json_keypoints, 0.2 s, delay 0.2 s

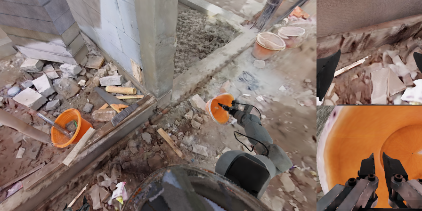R 264 -804 211, 81 -27 -52, -56 -60 -57, 12. L 411 333 268, 76 -21 -61, -28 -96 -2, 92. Camera 112 0 1235, 39 -36 -85, -67 -74 0
{"right": {"points": [166.2, -771.7, 273.7, 272.5, -794.5, 220.5, 254.8, -813.2, 202.4]}, "left": {"points": [319.7, 358.6, 341.6, 395.2, 279.5, 266.9, 426.9, 387.0, 269.2]}}

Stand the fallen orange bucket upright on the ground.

{"right": {"points": [151.2, -803.3, 305.9, 250.0, -809.6, 237.3, 240.7, -824.8, 228.3]}, "left": {"points": [313.5, 316.5, 311.4, 360.6, 236.5, 216.9, 410.7, 336.7, 223.7]}}
